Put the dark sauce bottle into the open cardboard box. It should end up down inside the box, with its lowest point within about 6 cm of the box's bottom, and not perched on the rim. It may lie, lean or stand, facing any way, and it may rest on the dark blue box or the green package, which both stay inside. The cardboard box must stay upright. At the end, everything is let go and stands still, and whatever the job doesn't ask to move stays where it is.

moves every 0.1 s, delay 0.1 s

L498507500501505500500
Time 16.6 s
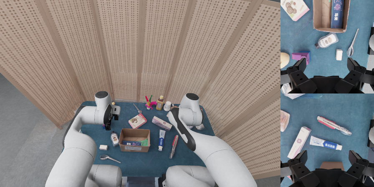C548 R578709356500600499497499400085e575623239 L453710358500600499499499400085e450623241

L495515500502509500500
L493525500503513499500
L492529501503517499500
L492531501503518499500
L493531502503517499500
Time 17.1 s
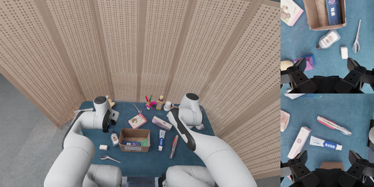C548 R578709356500600499497499400085e575623239 L450720358501600503476503403085e448622242

L494531502503518499500
L495531502503518499500
L496531502503517498500
L497531503503517498500
L497531503503518498500
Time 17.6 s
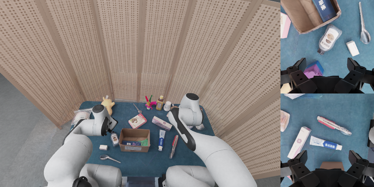C548 R578709356500600499497499400085e575623239 L447736358505600507446508416085e444620249

L498531503503518498500
L499531503502517497500
L500531503502517497500
L501531504502517497500
L502528503502515497500
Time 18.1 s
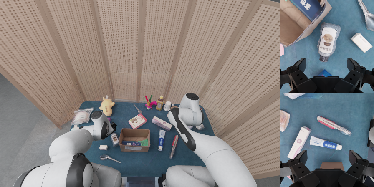C548 R578709356500600499497499400085e575623239 L446752359511599508422514439085e440617264

L502519502501510498500
L502514503501505499500
L501512503501503499500
L501514502500503499500
L501512502
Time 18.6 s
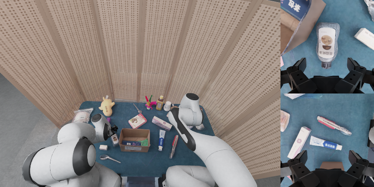C548 R578709356500600499497499400085e575623239 L447761360515599508414517451085e439616277

L501508502500502500500
L501508501
L500508501500501500500
L500508502501502500500
L500507502
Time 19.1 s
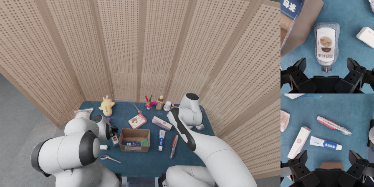C548 R578709356500600499497499400085e575623239 L448766360516598508413517454085e441616284

L500504501
hold
hold
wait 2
L502512502
L504522503
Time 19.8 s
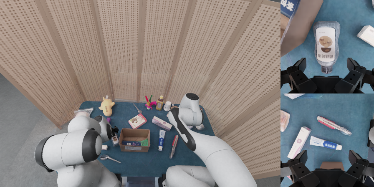C548 R578709356500600499497499400085e575623239 L448767360516598508413518455085e444617289

L504522504
L504518505e541509531
L502514503
L501512501
L502510501
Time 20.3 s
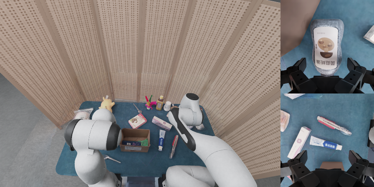C548 R578709356500600499497499400085e575623239 L449776361515598508413517455085e459620302

L502509502
L500508501
L499507501
L501507501
L502508501
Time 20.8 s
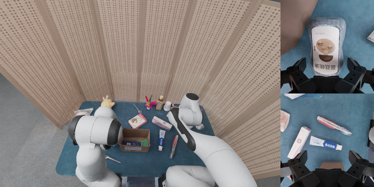C548 R578709356500600499497499400085e575623239 L450780362516598508413517455085e458622308

L501505501500500499460
L500502500500500499460
L500499500501500500460
L501499500501500500460
L501500499500500500460
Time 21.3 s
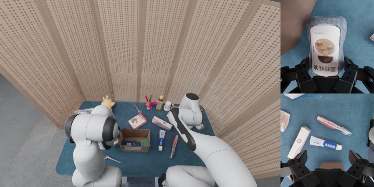C548 R578709356500600499497499400085e575623239 L450782362516598508413518455065e454623310

L501500500500500500460
L501500500500500500460
hold
hold
hold
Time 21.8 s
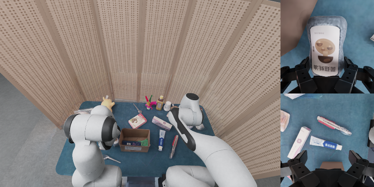C548 R578709356500600499497499400085e575623239 L450782362516598508413518455065e453623310

hold
hold
hold
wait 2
L496487500
L492473500
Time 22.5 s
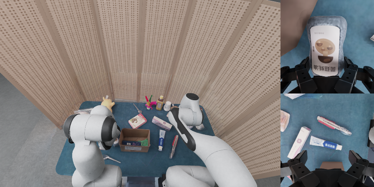C548 R578709356500600499497499400085e575623239 L450782362516598508413518455065e452622307

L488454500
L487447498
L485445499499498501490
L485446499498495502490
L501451497497492503490
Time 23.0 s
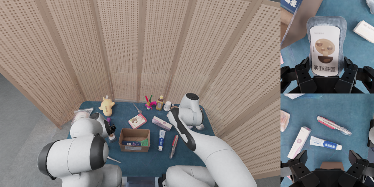C548 R578709356500600499497499400085e575623239 L443758363516598509414518453065e450615279

L516454496497489504490
L531472495498490504490
L533490494498491503490
L535502494498492502490
L522499499499496501490
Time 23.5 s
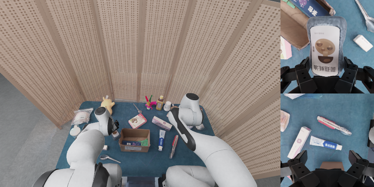C548 R578709356500600499497499400085e575623239 L454743360509599506422511438065e455617258

L522498499499495501490e509501497
L527500497498492501490e510501498
L539502495498492502490
L525500498499495501490
L521500498499495501490
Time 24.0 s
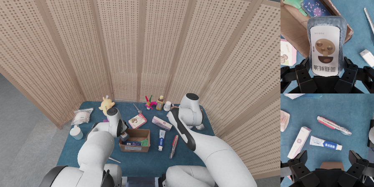C548 R578709356500600499497499400085e575623239 L469744358505600505429507430065e459618257

L527501497498493501490
L538501496498493502490
L526500498499495501490
L517501499499496501490
L516501499498496501490
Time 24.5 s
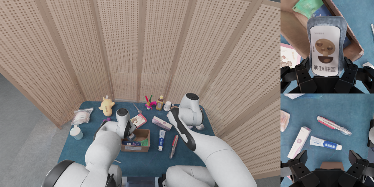C548 R578709356500600499497499400085e575623239 L481745356503600503436504423065e461618258

L520500499498496501490
L515499500499497500490
L510500499500498500490
L510500499500498500490
L510500499500498500490
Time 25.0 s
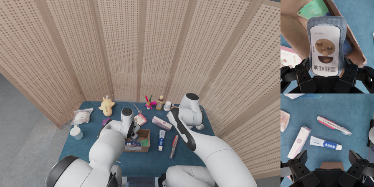C548 R578709356500600499497499400085e575623239 L487745355501600501441502420065e462617260

L509499500499498500490
L509500500
L510499500499498500490
L506499500
L502499500
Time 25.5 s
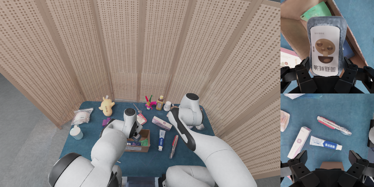C548 R578709356500600499497499400085e575623239 L492745355501600500443501418065e462617262

hold
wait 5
L501508500
L501516500500499500490
L501529500
L499534501
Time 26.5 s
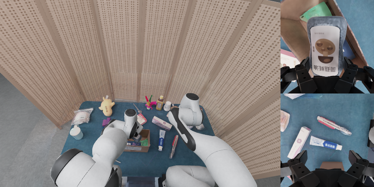C548 R578709356500600499497499400085e575623239 L492750354501600499444500417065e462617266

L499534499
L500528498
L500521497
L500513499
L499511499
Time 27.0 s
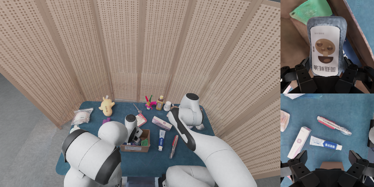C548 R578709356500600499497499400085e575623239 L492764353501600499444500417065e462616283

L500511499
L500511498
L500509499
L500507499
L500507499
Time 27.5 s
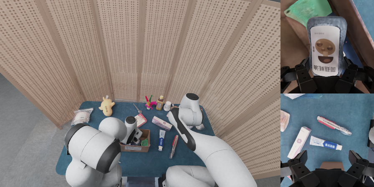C548 R578709356500600499497499400085e575623239 L492769353501600499444500417065e461617290

L500508499
L500508499
L500505499
hold
hold
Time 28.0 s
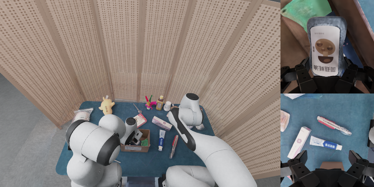C548 R578709356500600499497499400085e575623239 L492772352501600500444500417065e460618294

hold
L500499500501500500514
L500498500501500500511
L500498500500500500511
L500498499500500500505
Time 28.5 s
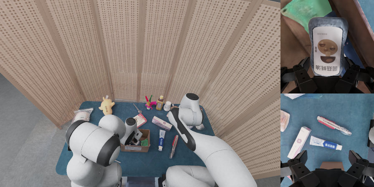C548 R578709356500600499497499400085e575623239 L492771352501600501444501417073e460618292

L500489499
L501480499
L501464498
L501456497
L500448498
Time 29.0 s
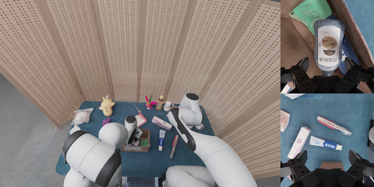C548 R578709356500600499497499400085e575623239 L492761353501600501444501417075e463617278

L500446498
L501450498499500500510
L500455498499500500510
L501477498499500500507
L499494499
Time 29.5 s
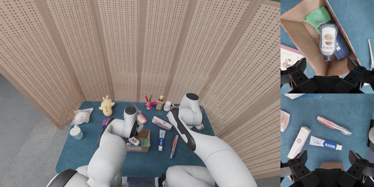C548 R578709356500600499497499400085e575623239 L492735352501600501445501417085e462620250

L500505499
L500502500
hold
hold
hold
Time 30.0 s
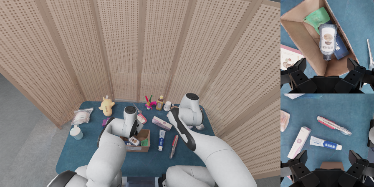C548 R578709356500600499497499400085e575623239 L492735352501600501445501417085e462620249

hold
hold
hold
hold
hold
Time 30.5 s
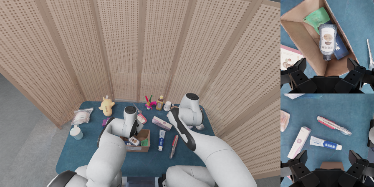C548 R578709356500600499497499400085e575623239 L492735352501600501444501417085e462620249

hold
hold
hold
hold
